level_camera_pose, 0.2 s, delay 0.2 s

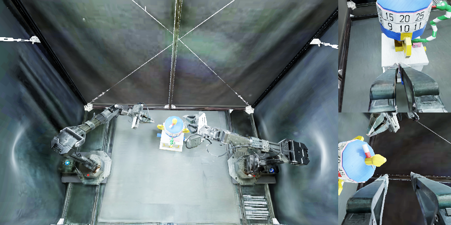R 110 843 390, -73 43 53, -18 -87 45, 33. L -65 1016 462, 91 40 -15, -16 0 -99, 0. Camera 1236, 3 89 46, 100 -3 0
R527711348427543553482413545033 L484754366591540485484500401000

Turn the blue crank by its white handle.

R532723361427539557494414551034 L483771364590543487486499401000
